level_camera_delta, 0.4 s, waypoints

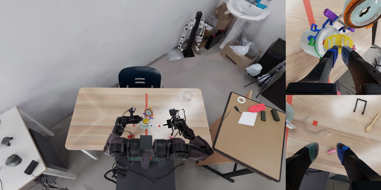R 220 1154 449, -9 91 41, 97 0 23, 30. L -4 1207 495, 73 61 30, 68 -71 -19, 6. Camera 1337, 0 86 51, 100 0 0

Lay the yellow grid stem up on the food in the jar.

R500500500500500500499 L498510500500500500494
